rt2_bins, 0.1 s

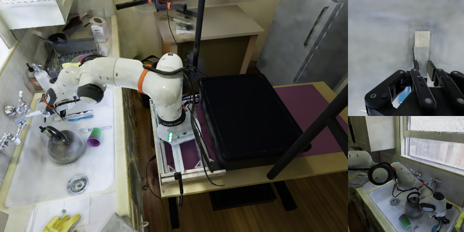R 672 -391 33, 28 -11 -95, 12 -98 15, 23. Camera 81 607 1058, -11 -64 -76, -99 17 0

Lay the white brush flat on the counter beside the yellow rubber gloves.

0 123 133 134 131 128 132 255
